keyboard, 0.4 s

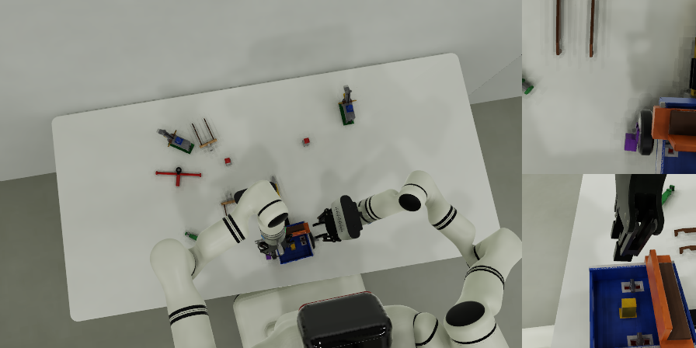R 146 1288 59, -55 80 -21, -20 12 97, 26. L 32 1255 9, 7 96 -26, 96 1 28, 22. Camera 1385, -1 99 16, 100 1 0

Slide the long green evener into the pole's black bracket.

R> a24 r39 w10 e3 l5 L> a26 f11 s3 i1 q8 j1
